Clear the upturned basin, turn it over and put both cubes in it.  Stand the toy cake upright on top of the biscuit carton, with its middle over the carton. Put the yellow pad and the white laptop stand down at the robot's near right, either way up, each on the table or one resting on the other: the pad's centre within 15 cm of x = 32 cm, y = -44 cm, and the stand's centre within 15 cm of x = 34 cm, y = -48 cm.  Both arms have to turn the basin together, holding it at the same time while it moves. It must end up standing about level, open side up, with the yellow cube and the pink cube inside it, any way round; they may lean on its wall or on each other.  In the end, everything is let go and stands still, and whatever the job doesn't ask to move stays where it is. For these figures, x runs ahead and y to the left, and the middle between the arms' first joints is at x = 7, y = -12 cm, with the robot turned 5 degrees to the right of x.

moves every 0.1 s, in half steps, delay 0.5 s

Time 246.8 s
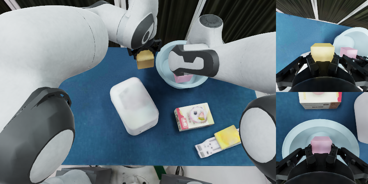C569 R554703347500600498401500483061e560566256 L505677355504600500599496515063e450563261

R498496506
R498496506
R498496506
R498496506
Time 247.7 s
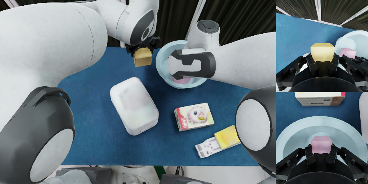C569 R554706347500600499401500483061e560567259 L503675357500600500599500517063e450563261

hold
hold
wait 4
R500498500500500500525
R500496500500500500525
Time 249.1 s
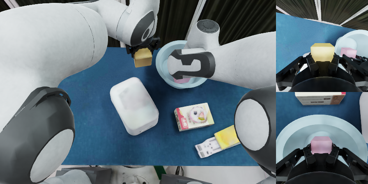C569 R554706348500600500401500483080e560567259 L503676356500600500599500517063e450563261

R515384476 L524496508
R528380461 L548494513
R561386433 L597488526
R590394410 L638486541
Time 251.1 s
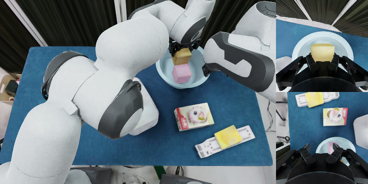C569 R579674332501600499401500483085e560554229 L550692368500600501598500517063e475593281

R499504504 L509602494494502501522
R499504504 L510598493494502501522
R500504503 L509596491494502501522
R502504504 L510590493494502501516
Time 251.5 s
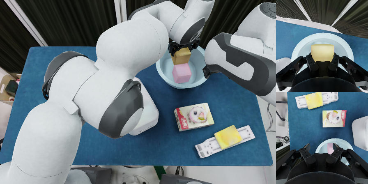C569 R578672330500600500402500483085e559554227 L549693370501600503598499518063e475594281

R502504504 L508536499496500499505
R502504504 L505476506
R500504503 L505404511
R499504504 L502354507
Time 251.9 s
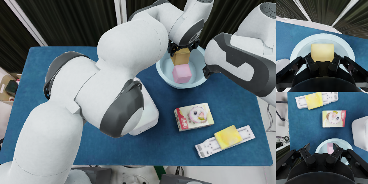C569 R578672330500600500402500483085e559554226 L550699369500600502599499517080e476596282

R499504504 L498328499
R499504504 L494320491
R499504504 L492348487
R501502506 L495382484494500501500
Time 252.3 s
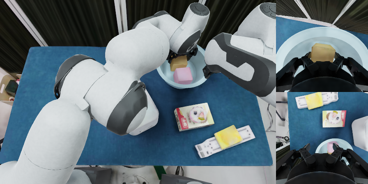C569 R578672330500600500402500483085e559554226 L551705369500600501599499517085e477599283

R501502506 L495432484493502500500
R501500506 L496466485493502500500
R501498506 L497486488493500500500
R501498506 L497490488493500500500
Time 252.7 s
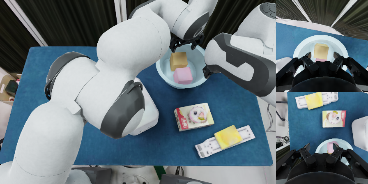C569 R578673330500600500402500483085e559554227 L551682371500600503598499517085e475593281

R501498506 L497490488493500500500
L498490489494500498500
L499488492494500498500
L500488493
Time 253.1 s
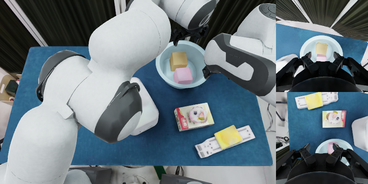C569 R578673330500600499402500483085e559554227 L551675371500600503599500517085e474590279

L500490497
L498492499
L497496500
hold
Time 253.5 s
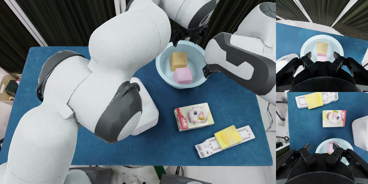C569 R578673330500600500402500483085e559554227 L551675370499600502598501518085e474590279

hold
hold
hold
hold
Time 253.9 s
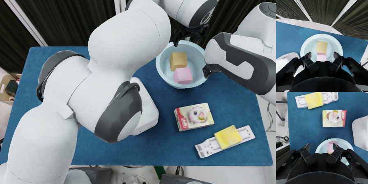C569 R578673330500600499402500483085e559554227 L551674369500600500598500518085e474590279

hold
hold
hold
hold
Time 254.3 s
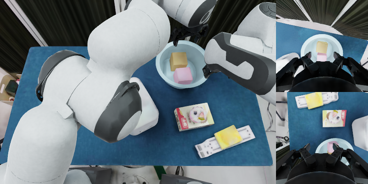C569 R578673330500600499402500483085e559554227 L551674370500600500599500517085e474590279

hold
hold
hold
hold
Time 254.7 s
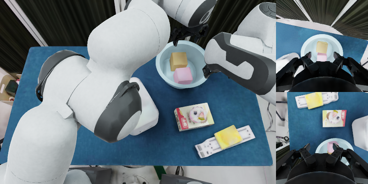C569 R578673330500600499402500483085e559554227 L551674370500600500599500517085e474590279

hold
hold
hold
hold
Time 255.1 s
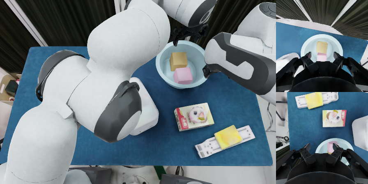C569 R578673330500600500402500483085e559554227 L551674370500600500599500517085e474590279

hold
hold
hold
hold
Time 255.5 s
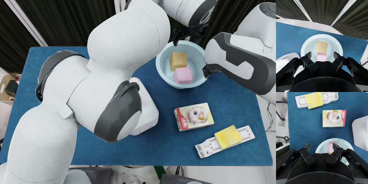C569 R578673331500600500402500483085e559554227 L551674370500600500599500517085e474590279

done
